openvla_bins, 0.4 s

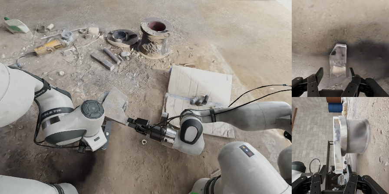R -79 126 731, -94 -32 16, -5 56 83, 54. L -299 221 715, -39 53 75, -3 81 -59, 67. Camera 769, 5 -58 -81

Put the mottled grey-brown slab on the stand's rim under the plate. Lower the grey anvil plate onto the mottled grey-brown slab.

108 113 137 130 124 132 153 123 138 139 128 128 128 192
